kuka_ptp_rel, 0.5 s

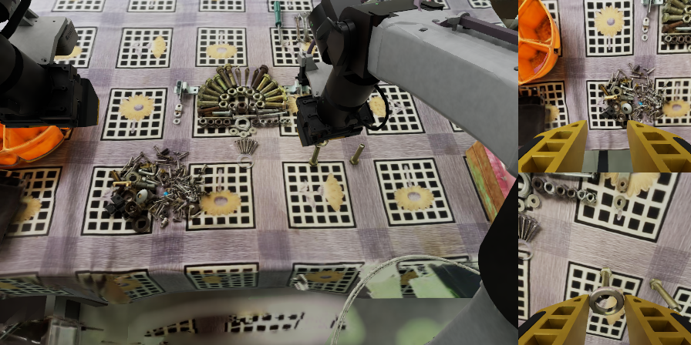R joints 13 107 83 -57 0 0, 375 -143 85, 16 4 -99, 23 -97 0, 29. L joints -3 88 85 -68 0 -3, 337 215 193, 32 0 -95, 0 -100 0, 34. Camera 59 -16 546, 47 -4 -88, -3 -100 3

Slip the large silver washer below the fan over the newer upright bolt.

R: PTP_REL {A1 0.46, A2 1.13, A3 -0.60, A4 0.04, A5 -0.02, A6 -0.06}
R: GRIP(24.0)
L: GRIP(34.6)
